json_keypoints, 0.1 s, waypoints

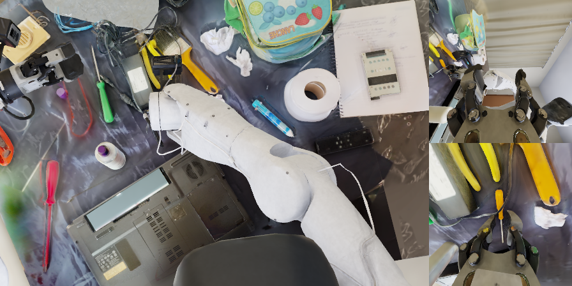R 513 59 12, 28 2 -96, -7 -100 -4, 19. L 564 227 324, 32 -95 -5, -6 -7 100, 66. Camera 193 15 1286, 17 -3 -99, -15 -99 0
{"right": {"points": [480.1, 56.8, 127.3, 514.7, 78.7, 12.8, 512.1, 39.9, 11.2]}, "left": {"points": [525.5, 340.8, 330.0, 561.5, 224.2, 367.1, 566.6, 230.3, 281.4]}}

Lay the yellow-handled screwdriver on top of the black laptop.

{"right": {"points": [479.3, 56.6, 126.3, 513.3, 69.1, 11.5, 511.9, 49.1, 10.7]}, "left": {"points": [525.3, 341.1, 329.8, 561.3, 224.6, 367.1, 566.8, 230.7, 281.2]}}
